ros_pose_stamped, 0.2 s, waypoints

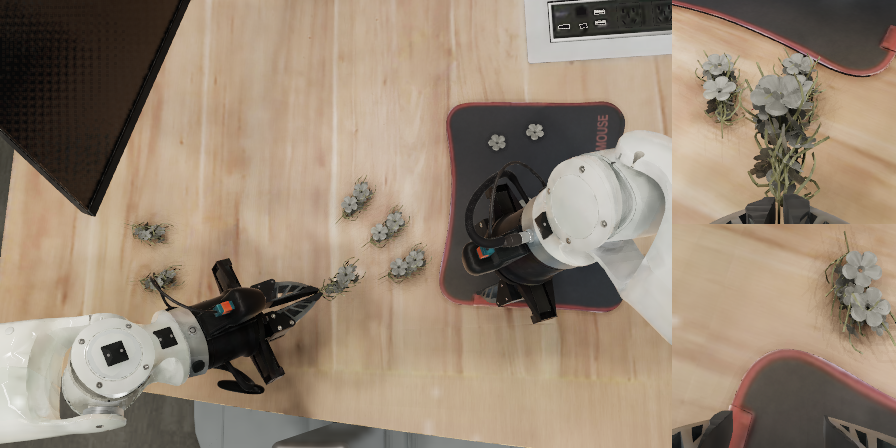R 243 -251 76, -11 42 -90, 96 27 1, 33. L 222 -42 74, 34 -69 -64, -89 -45 0, 3. Camera 120 -205 842, 24 16 -96, -1 -99 -17
right_pose: {position: {x: 0.2427, y: -0.2510, z: 0.0764}, orientation: {x: -0.588, y: -0.778, z: -0.136, w: 0.173}}
right_gripper: {position: 0.0332}
left_pose: {position: {x: 0.2220, y: -0.0415, z: 0.0736}, orientation: {x: 0.771, y: -0.474, z: 0.362, w: 0.225}}
left_gripper: {position: 0.0032}

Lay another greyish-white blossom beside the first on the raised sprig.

right_pose: {position: {x: 0.2423, y: -0.2854, z: 0.0644}, orientation: {x: -0.592, y: -0.776, z: -0.135, w: 0.173}}
right_gripper: {position: 0.0340}
left_pose: {position: {x: 0.2219, y: -0.0414, z: 0.0734}, orientation: {x: 0.771, y: -0.474, z: 0.362, w: 0.225}}
left_gripper: {position: 0.0000}
